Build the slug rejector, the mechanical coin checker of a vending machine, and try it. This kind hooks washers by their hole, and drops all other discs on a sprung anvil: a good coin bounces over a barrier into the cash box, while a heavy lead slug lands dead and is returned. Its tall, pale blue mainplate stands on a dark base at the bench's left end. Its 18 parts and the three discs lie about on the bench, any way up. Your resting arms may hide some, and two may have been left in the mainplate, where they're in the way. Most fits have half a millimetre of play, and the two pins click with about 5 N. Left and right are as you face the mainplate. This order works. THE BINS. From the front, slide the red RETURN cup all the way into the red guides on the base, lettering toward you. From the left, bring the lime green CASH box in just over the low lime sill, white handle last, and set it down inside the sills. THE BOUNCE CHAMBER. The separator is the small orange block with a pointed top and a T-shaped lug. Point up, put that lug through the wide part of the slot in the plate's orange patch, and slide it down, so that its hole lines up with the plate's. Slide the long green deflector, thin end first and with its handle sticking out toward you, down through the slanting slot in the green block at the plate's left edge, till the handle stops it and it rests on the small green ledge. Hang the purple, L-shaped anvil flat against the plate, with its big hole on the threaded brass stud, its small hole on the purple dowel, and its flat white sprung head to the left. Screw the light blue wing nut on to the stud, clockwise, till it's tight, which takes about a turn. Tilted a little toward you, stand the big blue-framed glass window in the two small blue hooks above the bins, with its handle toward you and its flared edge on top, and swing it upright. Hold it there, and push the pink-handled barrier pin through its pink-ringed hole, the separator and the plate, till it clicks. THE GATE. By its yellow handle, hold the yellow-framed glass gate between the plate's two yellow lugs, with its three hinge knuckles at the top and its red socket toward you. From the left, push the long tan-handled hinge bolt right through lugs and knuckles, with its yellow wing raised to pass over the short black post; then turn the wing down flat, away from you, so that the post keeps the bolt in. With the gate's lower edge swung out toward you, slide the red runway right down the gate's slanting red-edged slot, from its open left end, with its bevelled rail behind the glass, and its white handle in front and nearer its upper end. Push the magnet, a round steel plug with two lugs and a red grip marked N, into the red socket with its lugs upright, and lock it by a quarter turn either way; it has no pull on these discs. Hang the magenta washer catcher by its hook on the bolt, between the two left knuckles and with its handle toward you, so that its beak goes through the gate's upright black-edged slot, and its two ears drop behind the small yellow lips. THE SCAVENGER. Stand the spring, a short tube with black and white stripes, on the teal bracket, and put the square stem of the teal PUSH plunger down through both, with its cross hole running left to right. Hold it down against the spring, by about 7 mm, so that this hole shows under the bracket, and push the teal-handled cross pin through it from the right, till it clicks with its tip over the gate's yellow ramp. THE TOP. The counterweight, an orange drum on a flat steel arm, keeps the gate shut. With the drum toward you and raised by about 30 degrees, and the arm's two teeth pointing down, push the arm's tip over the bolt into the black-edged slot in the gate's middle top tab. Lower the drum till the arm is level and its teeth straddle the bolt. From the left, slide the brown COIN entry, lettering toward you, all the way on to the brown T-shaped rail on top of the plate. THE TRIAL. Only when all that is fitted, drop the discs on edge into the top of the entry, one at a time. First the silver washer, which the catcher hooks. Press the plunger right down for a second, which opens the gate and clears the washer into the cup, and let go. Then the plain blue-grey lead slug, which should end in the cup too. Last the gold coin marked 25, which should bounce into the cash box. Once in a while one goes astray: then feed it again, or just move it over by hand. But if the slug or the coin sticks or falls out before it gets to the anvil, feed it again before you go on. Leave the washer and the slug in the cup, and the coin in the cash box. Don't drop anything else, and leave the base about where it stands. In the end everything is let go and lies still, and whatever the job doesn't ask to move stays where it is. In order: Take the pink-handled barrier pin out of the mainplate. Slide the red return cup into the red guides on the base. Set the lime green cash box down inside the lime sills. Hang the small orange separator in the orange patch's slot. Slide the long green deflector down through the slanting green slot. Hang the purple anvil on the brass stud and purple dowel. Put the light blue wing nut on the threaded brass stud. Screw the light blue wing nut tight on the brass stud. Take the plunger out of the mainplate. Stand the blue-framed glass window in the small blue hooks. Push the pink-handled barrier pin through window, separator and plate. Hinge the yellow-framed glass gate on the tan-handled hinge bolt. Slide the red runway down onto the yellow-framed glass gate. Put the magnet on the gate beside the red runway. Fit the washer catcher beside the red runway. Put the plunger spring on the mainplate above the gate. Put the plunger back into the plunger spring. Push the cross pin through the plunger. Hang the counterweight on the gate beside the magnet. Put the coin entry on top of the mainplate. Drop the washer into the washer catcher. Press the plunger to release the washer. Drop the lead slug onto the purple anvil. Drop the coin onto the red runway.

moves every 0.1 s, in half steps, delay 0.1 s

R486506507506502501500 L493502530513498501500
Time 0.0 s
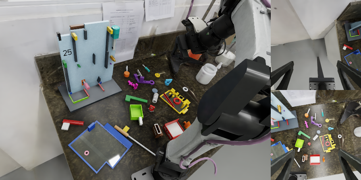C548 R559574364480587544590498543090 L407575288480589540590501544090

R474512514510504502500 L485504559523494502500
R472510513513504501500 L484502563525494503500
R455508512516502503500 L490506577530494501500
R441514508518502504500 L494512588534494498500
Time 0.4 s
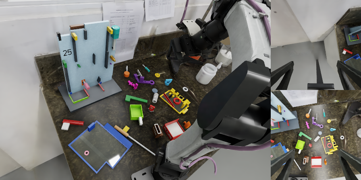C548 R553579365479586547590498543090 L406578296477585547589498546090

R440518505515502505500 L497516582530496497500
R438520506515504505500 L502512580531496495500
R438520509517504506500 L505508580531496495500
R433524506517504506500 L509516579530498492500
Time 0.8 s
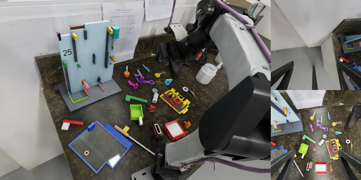C548 R543585364476584549589499545090 L406582305478580555588492547090

R429524504516502508489 L515518577530500492500
R430522509518504508489 L515518576530500492500
R430524509518504508494 L521516574531500490500
R428524508518504508488 L524514571531500490500
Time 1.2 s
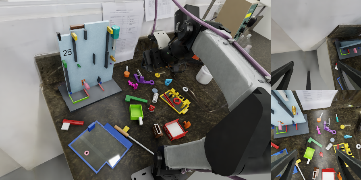C548 R531592362473582550588500548080 L410588314482575564588483545090

R427522510518504508488 L525514569532500488500
R427520510518502508493 L529514566532500488500
R427520510520502509488 L532512564530502488500
R427520510519504511488 L536510559530502488500
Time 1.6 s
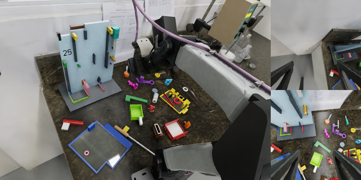C548 R518600361469580552586500551062 L415594322487569571587473542090

R425520509519504511494 L537508557530502488500
R449502514517506510500 L524500542525502490500
R449506516517504510488 L526498539525502490500
R443516513515504509488 L531498539526504488500
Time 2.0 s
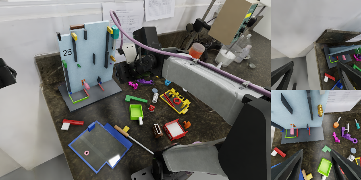C548 R508604360465576556585501552051 L419597327491563577585465539090

R425532505514500509494 L544508538526506486500
R446522508510502507500 L534502531521504488500
R448518511511504510488 L535500530523504489500
R442518510513502510488 L537498529524504487500
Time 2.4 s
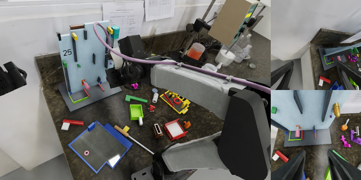C548 R499610359463574556584501555039 L425601330496557582583457534090

R427532501513500510494 L550506526525508485500
R422540497509498509500 L558508523526508481500
R423536499511500510500 L561506520529510480500
R436524505511500510500 L553498518526508481500
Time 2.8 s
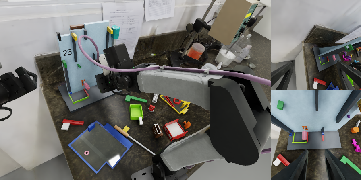C548 R486620356458572555581501559034 L435607332504550586580447527090

R443530500508498506500 L558496514527510480500
R450536494505498503500 L562494509528510478500
R460530492 L553494505525510481500
R478516496 L550494501522510482500
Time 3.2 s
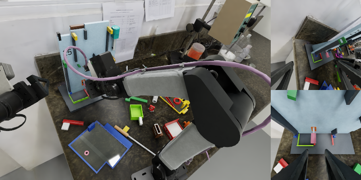C548 R479626353457573554579501562034 L443610331512544589576438520090

R491500505505504503500 L544488501523508484500
R496492509505504503500 L544490496521508483500
R497494507 L532488497517506488500
R497496505 L522488499513506491500
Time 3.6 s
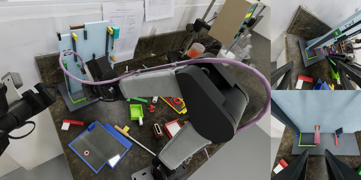C548 R478626353457572554579501562034 L448612329517538591572432515090

R497496505 L520490500510506493500
R497496505 L520498496507506494500
R496498503 L520504494504506495500
L519504493504506497500
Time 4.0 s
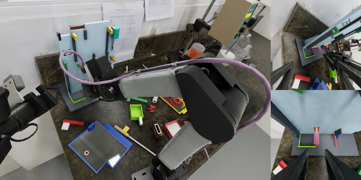C548 R478626354457571556579500561034 L450613328520536591570430512090

L518502495504506497500
L518502495504506497500
L515502496504504497500
L512498499504504497500
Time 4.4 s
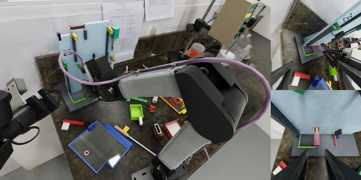C548 R477626354457571556580500561034 L452614327521536591570429512090

L508496502504504497500
L507494503505502498500
L507494503
L505492503
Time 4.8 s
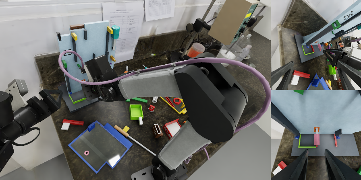C548 R477626354457571556580500561034 L453614327522536591569429511090

L504494502
L502496501
L503498499
hold
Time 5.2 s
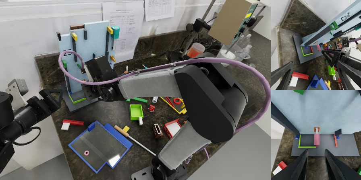C548 R477626354457571556580500561034 L453614327522534591569429510090

hold
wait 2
R494500508506500505500
R487502514511500510500
R485510517509500509500
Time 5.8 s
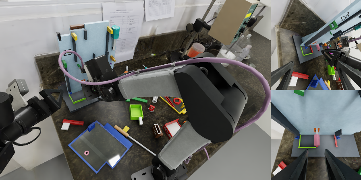C548 R476626355456569557580501561034 L453614327522534591569428510090

R491518515506500505500
R491516514
R494514513
R498514510
